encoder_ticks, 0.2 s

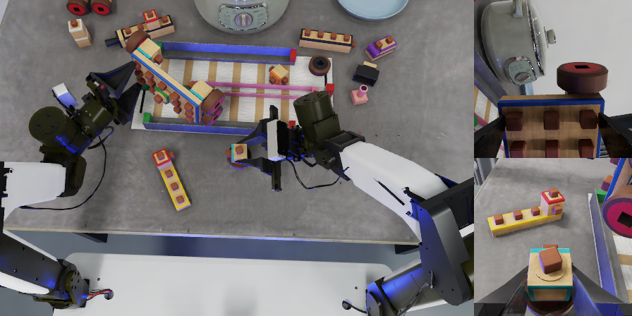R joints 26 94 48 -2 -50 -47, 275 -20 87, 1 87 -49, 100 4 9, 31. L joints -2 96 27 73 34 -82, 397 191 166, 81 -59 2, -10 -10 99, 77. Camera -2 -28 795, 35 2 -94, 3 -100 -1
2342,3119,2589,2030,1483,1509,31,2020,3142,2353,2876,2431,1116,77

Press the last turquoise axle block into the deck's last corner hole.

2280,3135,2644,1947,1417,1342,0,2020,3142,2353,2876,2431,1116,36
